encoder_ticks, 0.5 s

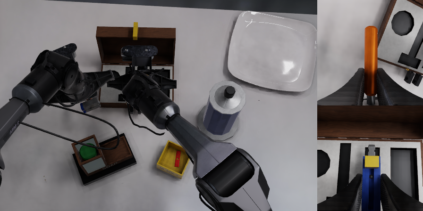R joints 43 134 -110 -24 48 52, 454 41 75, 53 5 -85, 7 -100 -2, 20. L joints -19 108 -79 0 53 -45, 387 168 112, 23 -7 -97, 41 -90 16, 14. Camera 8 -37 985, 38 3 -92, 8 -100 0
2541,3578,792,1772,2589,2639,20,1837,3275,1153,2053,2648,1532,14

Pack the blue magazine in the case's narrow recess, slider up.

2540,3609,786,1756,2576,2657,0,1881,3280,1160,2133,2569,1701,0
